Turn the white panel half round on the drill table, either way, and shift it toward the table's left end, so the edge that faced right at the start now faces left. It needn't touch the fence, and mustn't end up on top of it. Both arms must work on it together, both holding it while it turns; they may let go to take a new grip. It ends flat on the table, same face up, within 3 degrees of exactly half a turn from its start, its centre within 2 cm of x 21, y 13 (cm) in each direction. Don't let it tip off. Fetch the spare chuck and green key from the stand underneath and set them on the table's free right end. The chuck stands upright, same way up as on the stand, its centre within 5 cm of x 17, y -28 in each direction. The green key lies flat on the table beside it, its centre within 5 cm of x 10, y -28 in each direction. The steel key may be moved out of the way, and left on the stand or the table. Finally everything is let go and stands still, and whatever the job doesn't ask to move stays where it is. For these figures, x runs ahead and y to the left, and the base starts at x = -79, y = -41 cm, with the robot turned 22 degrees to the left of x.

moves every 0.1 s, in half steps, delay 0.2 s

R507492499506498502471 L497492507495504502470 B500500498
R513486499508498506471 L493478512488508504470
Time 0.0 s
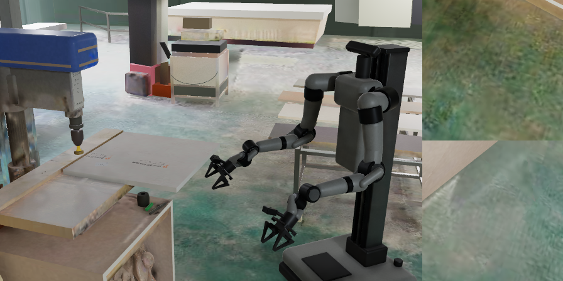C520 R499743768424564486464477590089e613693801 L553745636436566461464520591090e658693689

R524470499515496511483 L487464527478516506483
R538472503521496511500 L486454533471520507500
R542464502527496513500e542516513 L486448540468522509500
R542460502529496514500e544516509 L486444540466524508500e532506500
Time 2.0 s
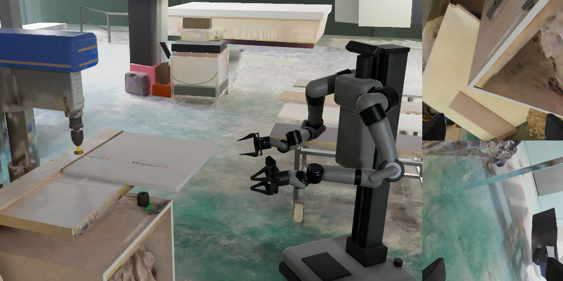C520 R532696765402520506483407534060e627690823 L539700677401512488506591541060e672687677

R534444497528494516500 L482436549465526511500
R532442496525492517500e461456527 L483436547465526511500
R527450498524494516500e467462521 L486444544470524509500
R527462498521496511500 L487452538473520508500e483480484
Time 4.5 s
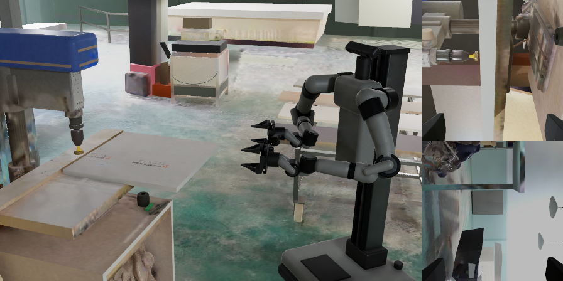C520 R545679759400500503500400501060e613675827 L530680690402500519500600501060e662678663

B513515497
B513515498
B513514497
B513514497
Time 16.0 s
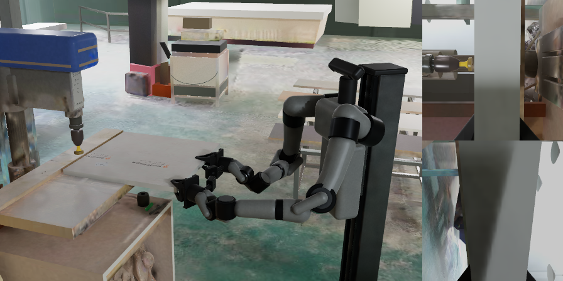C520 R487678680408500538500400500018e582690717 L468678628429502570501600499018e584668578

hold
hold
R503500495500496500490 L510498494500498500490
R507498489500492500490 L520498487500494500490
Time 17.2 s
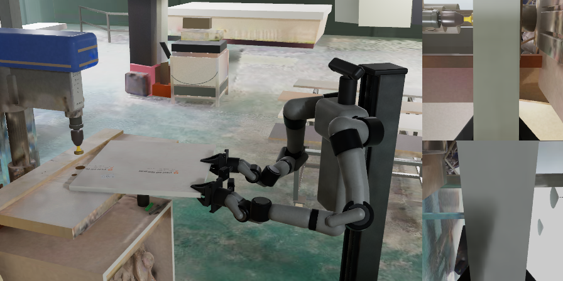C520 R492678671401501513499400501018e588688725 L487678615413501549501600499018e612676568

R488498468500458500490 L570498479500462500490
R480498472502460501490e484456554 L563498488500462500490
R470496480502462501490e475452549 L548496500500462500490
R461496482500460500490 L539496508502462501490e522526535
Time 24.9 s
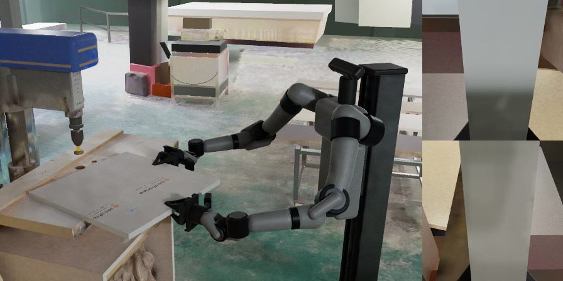C520 R448678661440500420500400500018e555666723 L467678587413502550501600499018e590665569

L500496500
L500496500
L499496502
L499496502
L499496502
R500500500502500501533
R500500500502500501533
R501504498502498499528
R501522502503500495509
R500526506505502495500
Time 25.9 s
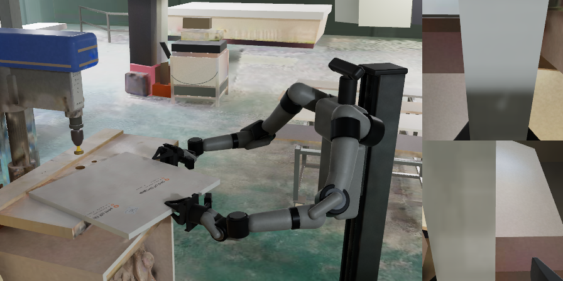C520 R448675660441497419502400502045e555665723 L467678587413502550501600499018e590665569

R500520506
R501518504
R510512511502506499500
R516504517502512499500
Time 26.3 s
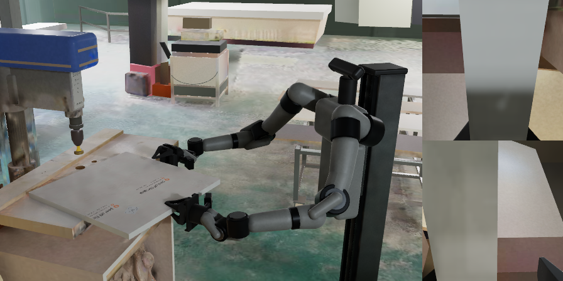C520 R448675660441498419501400501050e555666724 L467678587413502550501600499018e590665569

R537506526501524498500
R547508535501532498500e590554551
R566516532501536498500e604560546
R573522530501538496500
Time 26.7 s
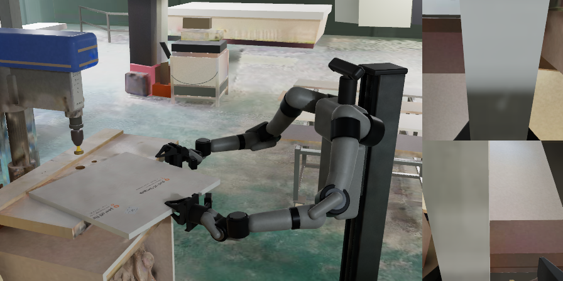C520 R452674663431498427502400501050e564670730 L467678587413502550502600499018e590665569

R582520518501538496500
R581514515502540499500
R587512498501538498500
R590510489501540498500
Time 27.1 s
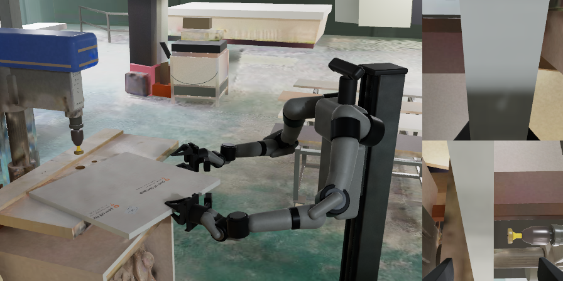C520 R468676669412498452502400501050e585682735 L467678587413502550502600499018e590665569

R594506465499540498500
R593500454496540499500
R579492434496536501500
R568490421496534501500e502538399
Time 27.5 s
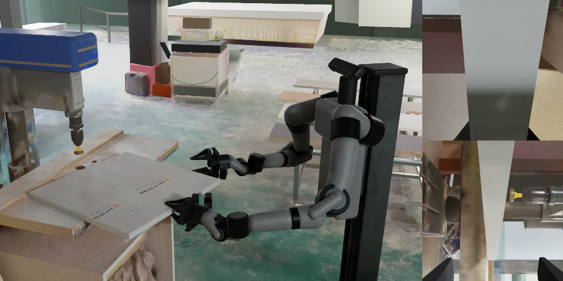C520 R485678664403500476500400499050e596689729 L467678587413502550502600499018e590665569

R543494406498528501500e480532387
R523484396499520504500
R500484407497514503500
R491484417496508501500
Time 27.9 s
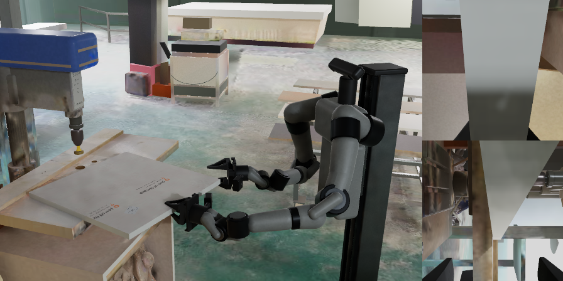C520 R498679647400501496499400499050e598696711 L467678587413502550502600499018e590665569

R486488445e458494448
R490486460e453490473
R491490481
R496496491
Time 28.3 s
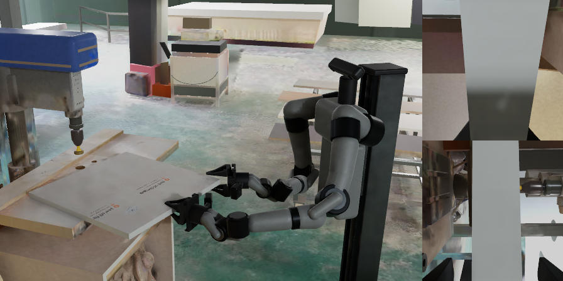C520 R497678633400501502500400501050e593698694 L467678587413502550502600499018e590665569

hold
hold
hold
R501500498500500500460
R501500498500500500460
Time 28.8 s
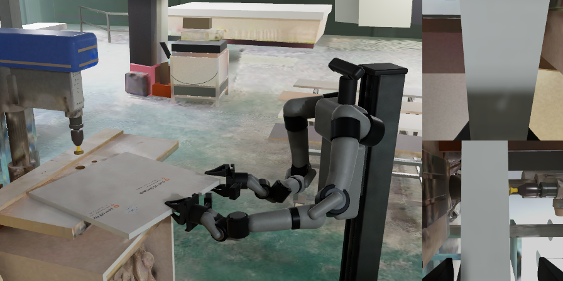C520 R496677631400500502500400501050e590697694 L467678587413502550502600499018e590665569

R501500498500500500463
R501494498499500502483
R501494498499500502483
R501494498499500502483
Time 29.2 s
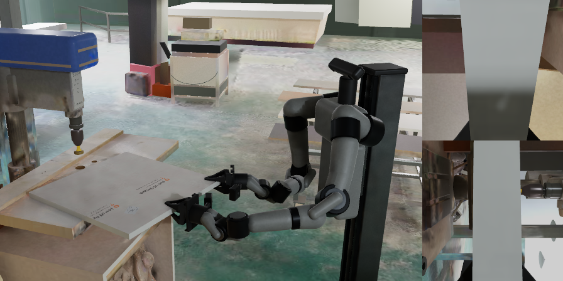C520 R496678631400501502499400501018e590697694 L467678587413502550502600499018e590665569

R501494498
R500494500
R499496504499496502490 L504500499499496502490
R496496507499492502490 L507500498500492500490
R489496518499484502490 L516502502502484501490
R483500525500476500490e467480584 L522502502502476501490e559548497
R476502535502470501490e466470607 L531506506502470499490e569556504
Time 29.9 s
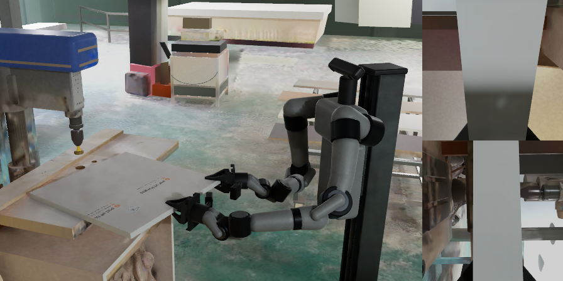C520 R496677632400500498500400502018e590696697 L468678587411501546501600499018e593667569

R471500540504466501490 L534506511501468498490
R469502546504468501490 L534504519500468500490
R468500550504470501490 L532504527500470500490
R468500552502472501490 L530502535500472500490
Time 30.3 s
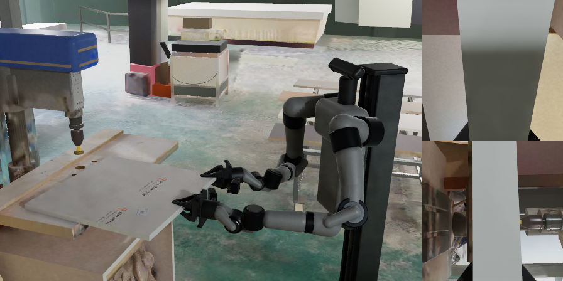C520 R492677637403500476499400502018e585691715 L473678587404502526502600500018e605676569

R467500553502474501490 L527502538499472502490
R467500555501474502490 L527502546501472502490
R464500557501472502490e479434573 L526500550502472501490
R462498558502470501490e474428568 L525498556502470501490
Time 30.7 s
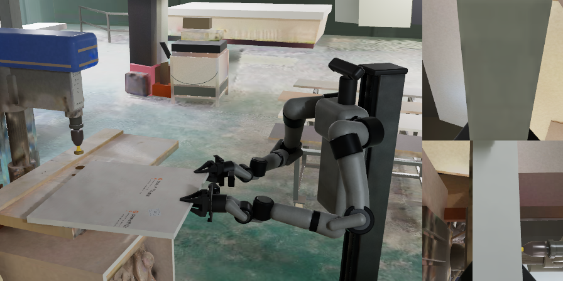C520 R485678646412500453499400501018e583682733 L479678594400502503502600500018e611684575

R455496561504470501490 L522498559502468501490
R456498559504472501490 L521498561501468502490
R459498555501474502490 L517496560501472502490
R459496553502476501490 L515498562502474501490
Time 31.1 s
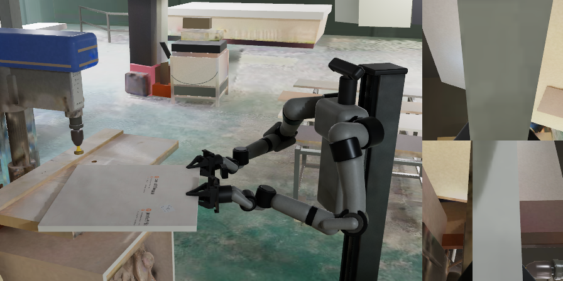C520 R478678656424500435499400501018e579671743 L483678604402502481502600500018e610690586

R460496551502478501490e478486498 L512496563500474500490
R460498551502478501490e476498488 L511496567500476500490
R460498549500478500490 L509496567499476502490
R461496548500480500490 L509496567499478502490
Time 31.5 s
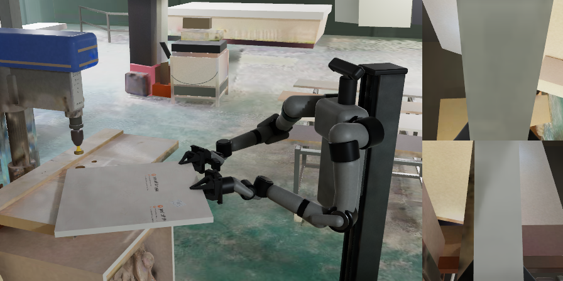C520 R471678664435500424500400500018e574665744 L485678613406502465502600501018e605692598

R463494548500480500490 L509496567500478500490e456490565
R467496539500484500490e461508459 L510496556500482500490e458484551
R471494532499488502490e466516456 L508492550499486502490
R478494521499492502490 L507496537499490502490
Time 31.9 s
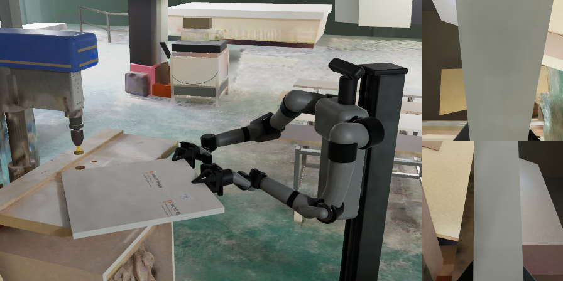C520 R464678673450500414500400500018e565664738 L486678625414503450502600501019e597692612

R485498519 L508496531499492502490
R491498512e492508483 L508496523e490494514
R496498509e499512489 L509496519e493496502
R496498507 L506496516
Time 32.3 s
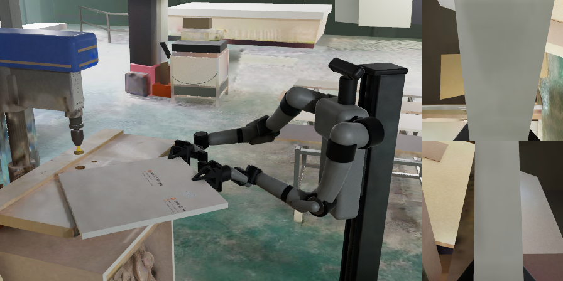C520 R462678676454500411500400500018e561665733 L486678629417503444502600501019e593690617

R496500507 L507496514
R496498507 L507496514
R496500507 L507496514
R497498505 L507496514
R495498505 L505496512
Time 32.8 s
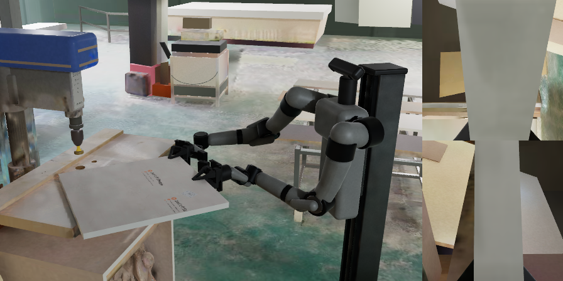C520 R462678676454500411500400500018e561666732 L486678629417503444503600501019e592689617

R495498505 L505496512
R495498505 L503496511
R497498503 L503496511
R497496503 L505496512
R495498503 L505496512
R495500503 L503496511
R497498503 L503496511
R497498503 L503496511
R497498503 L503496511
R497498503 L504496509
L504496509
L504496509
L504496509499502502532
L504496509499502502532
L504496507499502502528
R502496499 L500506494501498498508
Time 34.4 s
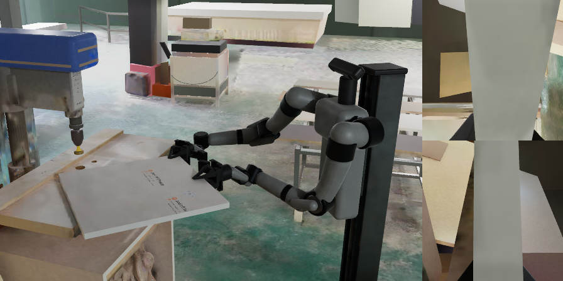C520 R461678677453501412500400499018e561666732 L486678630416502445502600501032e592689617

L500512494
R502498499 L500512494
L499510496
R502496499 L507508498501506498500
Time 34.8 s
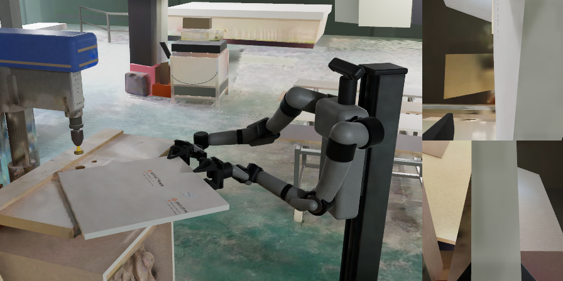C520 R461678677453501412500400499018e561666732 L487676631416500445500600500049e592689617

L514506495501514498500
L526506495501526498500
L535504495498532499500
L540502488498536501500
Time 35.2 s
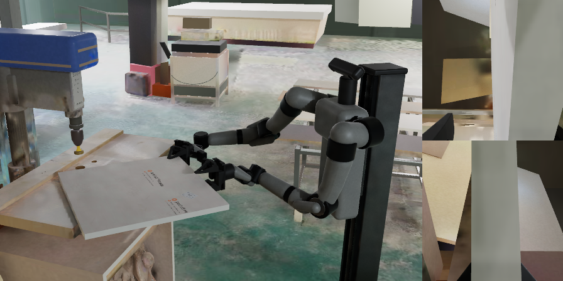C520 R461678677453501412500400499018e561666732 L489676630413501450501600502049e596690612

L543506487498540499500e557486385
L544506483496542499500e562474382
L541504478496542499500
L539504471498540499500
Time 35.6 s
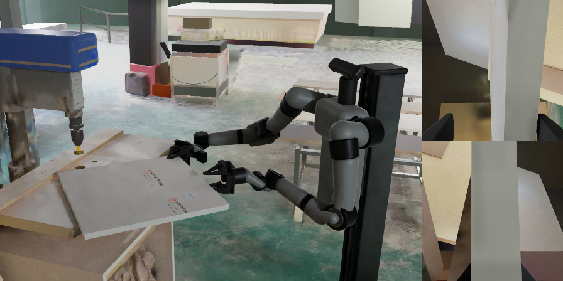C520 R461678677453501412500400499018e561666732 L496676628403501474500600502049e606690593

L540506467498538499500
L539514469499540498500
L538512467499540498500
L533508461499540498500e536400410
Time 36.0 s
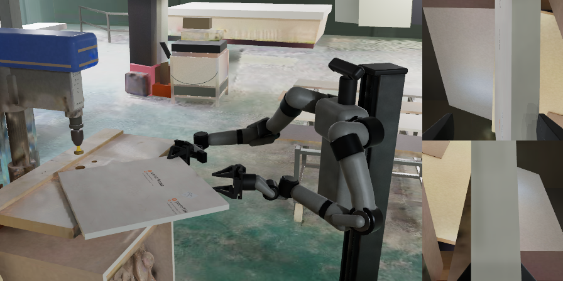C520 R461678677453501412500400499018e561666732 L503675623400499502499600501049e619681573

L531508461499540498500e523392419
L521504452496540499500
L516498448496540501500
L508508440496538499500
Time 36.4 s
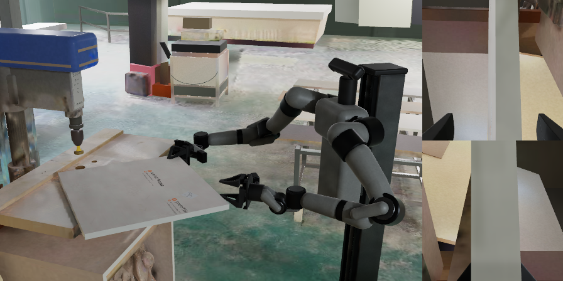C520 R461678677453501412500400499018e561666732 L509677615405500531500600502049e626664557

L500506436498538499500
L487500432500538500500
L477496430500538500500e470534511
L454490432502536501500e438566529
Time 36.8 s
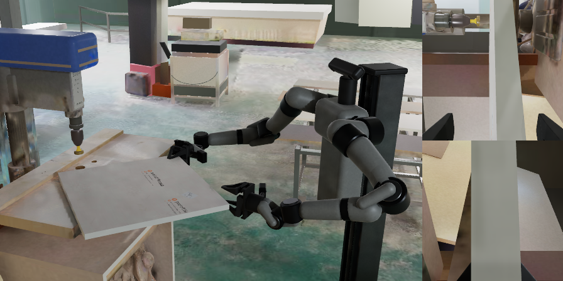C520 R461678677453501412500400499018e561666732 L510678604418501557501600499049e624652551

L440498439504536501500
L434502460502530501500
L424476474503522505500
L438468492502516507500e389512560
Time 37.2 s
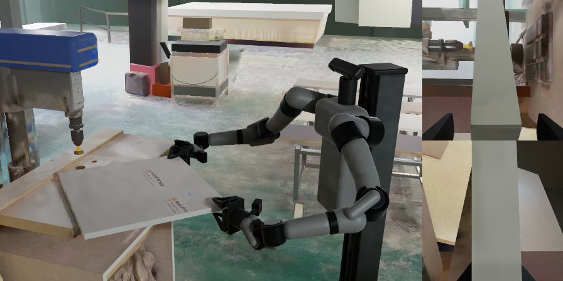C520 R461678677453500412500400500018e561666732 L502681589434503575503600499050e611660556

L454480500503510503500e417514555
L480498513504506501500
L494504515
L502498507
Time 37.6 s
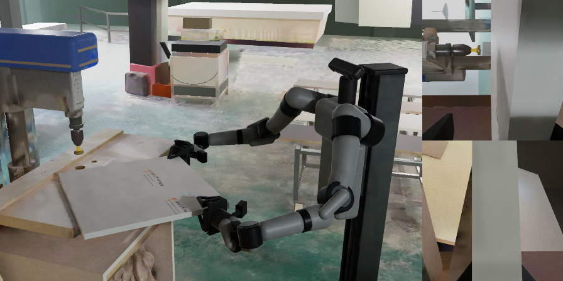C520 R461678677453500412500400500018e561666732 L491677585441501581500600499050e591661565

hold
hold
L502502501500500500460
L502502501500500500460
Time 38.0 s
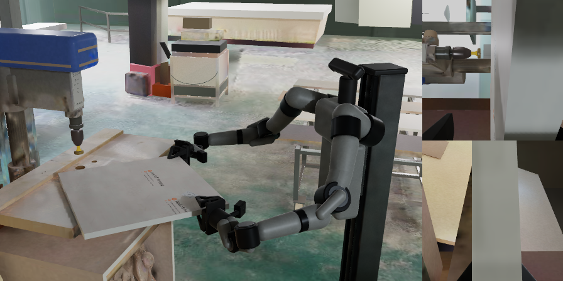C520 R461678677453500412500400500018e561666732 L491677586442500581500600500050e589662567

L502500501500502500464
L499492502501502502482
L499492502502502501482
L500494500500500500482
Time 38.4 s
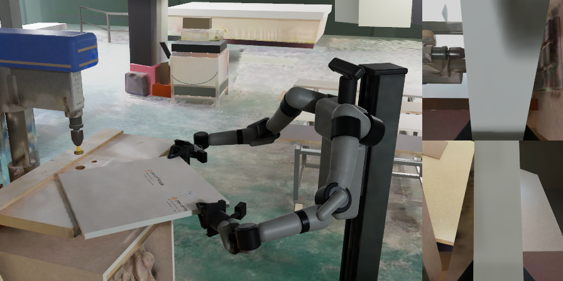C520 R461678677453500412500400500018e561666732 L492679586442501581501600499018e590662567

L500496500
L498494499
L498496499
hold
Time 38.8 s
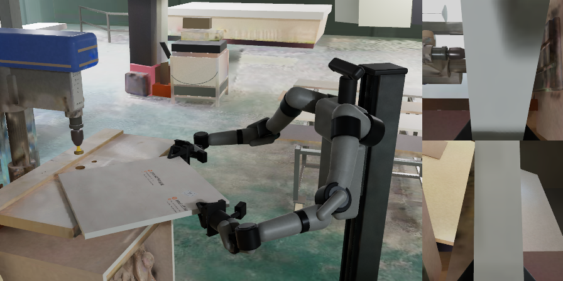C520 R461678677453500412500400500018e561666732 L492678586442501581501600499018e590662567

hold
R498502499500498500533
R498502499500498500533
R500504500501500498529
R503522503502500494509
R506526502
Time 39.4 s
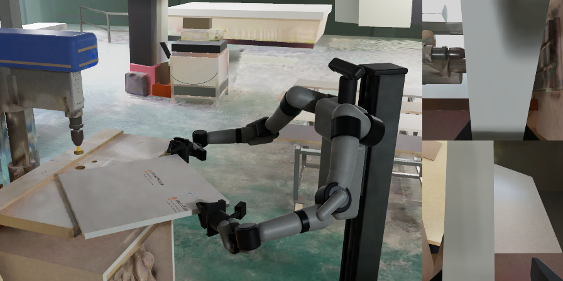C520 R460674676454498411502400501045e560665732 L492678586442501581501600499018e590662567

R501518502
R502510501
R507508496502506499500
R516506488502514501500
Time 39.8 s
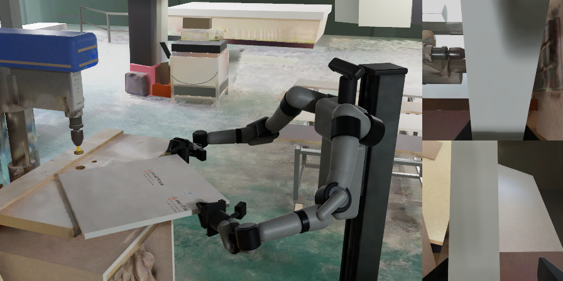C520 R460676677453498412501400501050e561666732 L492678586442501581501600499018e590662567

R528506479500524500500
R535508476501530498500e590568518
R547512463499534496500e599576499
R549514457497538495500
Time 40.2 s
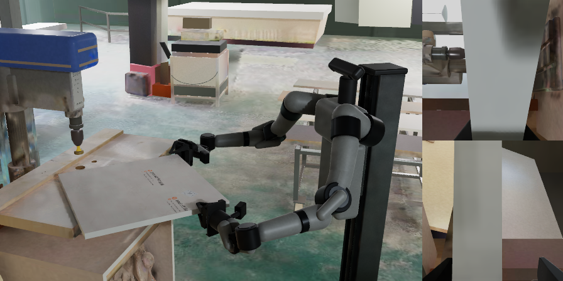C520 R464676673443499418502400499050e570672735 L492678586442501581501600499018e590662567

R553512448497538497500
R549508449498540499500
R550504437496538499500
R550502435496538499500
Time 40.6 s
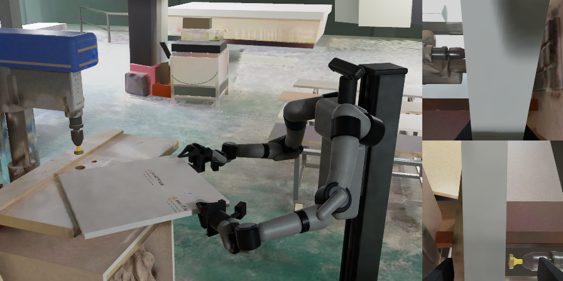C520 R472677665423500437501400499050e587686732 L492678586442501581501600499018e590662567

R549494426496540499500
R547490417496540499500
R544488406496532501500
R538488404498528501500
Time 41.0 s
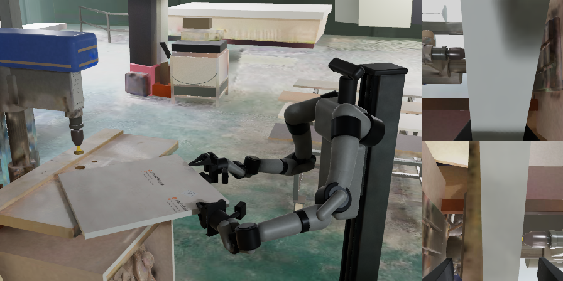C520 R483678650408500460500400499050e597695718 L492678586442501581501600499018e590662567

R531498399498516499500e483508415
R524488395498508501500e472500424
R513488412499500504500
R511488420498492501500
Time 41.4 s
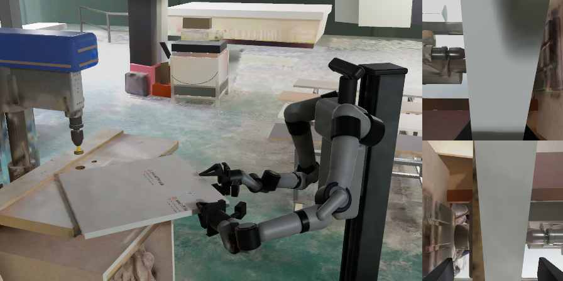C520 R492679629403501475499400500050e599699700 L492678586442501581501600499018e590662567

R506490446499492502500
R505488458499492504500
R501490480e479494501
R501492488e482496506
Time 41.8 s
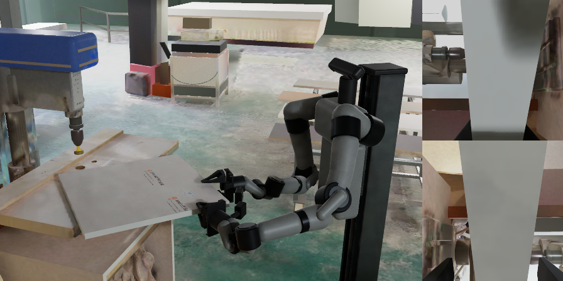C520 R493678616404501472499400501050e595699692 L492678586442501581501600499018e590662567

R501494496
hold
hold
hold
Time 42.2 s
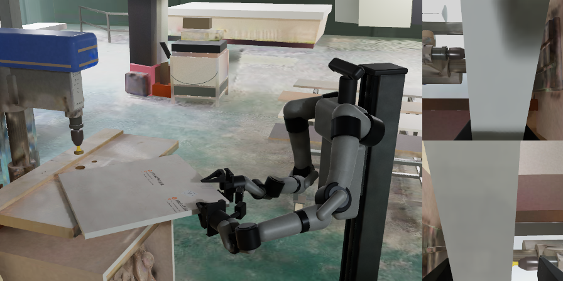C520 R493677614405500470500400501050e593698692 L492678586442501581501600499018e590662567

hold
R501498498500500500460
R501498498500500500460
R500500500500500500464
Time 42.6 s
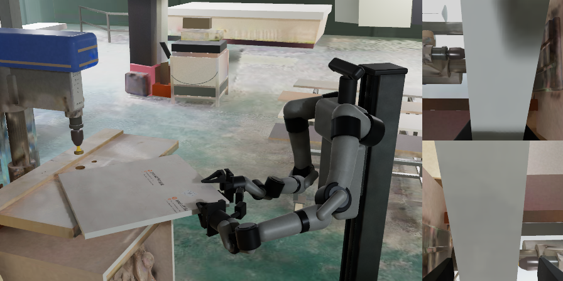C520 R494677614405500470500400501043e593698692 L492678586442501581501600499018e590662567

R500494500499500502483
R500494500500500500483
R500494500500500500483
R500496500
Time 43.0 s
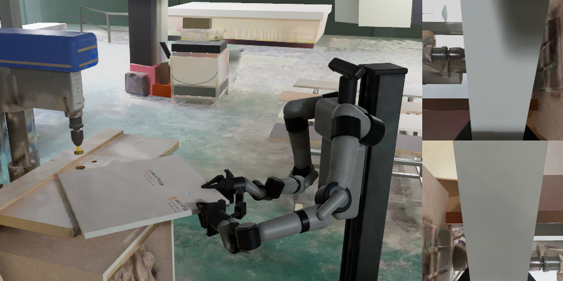C520 R494678614405500470500400501018e593698692 L492678586442501581501600499018e590662567

R500496500
R498496501499496502490 L502502501500498500490
R496496501499494502490 L504502501500494500490
R491498502500486500490 L505504503502486501490
R487500503500478500490 L508504502502480499490e565556496
R479502509502472501490 L512508509502474499490e580568504
R474504514502470501490 L512510516502470499490
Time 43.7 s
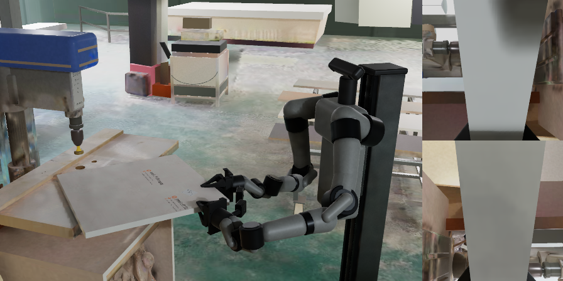C520 R493677615407500464499400501018e591698696 L492677587437502578501600498018e596665565

R464504528501466502490 L508512533502468499490
R459502537501464502490 L503506542502466499490
R448502555502464501490 L495508565502466499490
R441502567502466501490 L490506578502466501490
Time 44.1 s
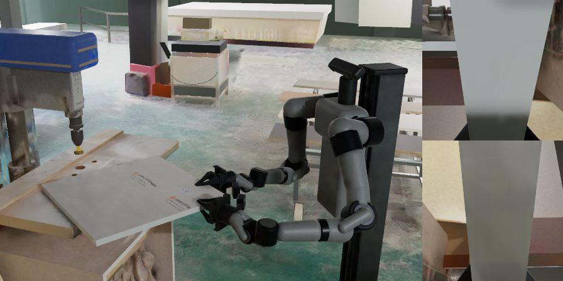C520 R488677618417500443499400501018e586695707 L492678590421502561501600499018e611677568

R430500579501468502490 L479506596502466501490
R426500584501468502490e431434558 L473504602501468498490
R425496588502472501490e428428545 L468498607502472501490
R427496588502474501490 L466498607502474501490
